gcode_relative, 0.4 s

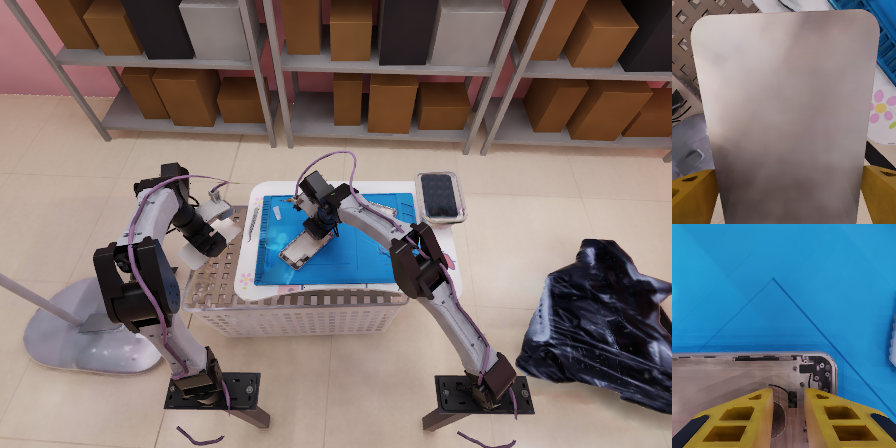R 435 88 19, 25 29 -92, 76 -65 0, 17. L 344 359 109, 11 -12 -99, -66 -75 1, 78. Camera -153 7 956, 54 2 -84, 2 -100 -2

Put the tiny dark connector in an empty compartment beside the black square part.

T1 G91 G1 X-0.6 Y0.0 Z0.0 A0.0 B0.0 C0.0 S15.9
T2 G91 G1 X0.0 Y0.0 Z0.0 A0.0 B0.0 C0.0 S75.5
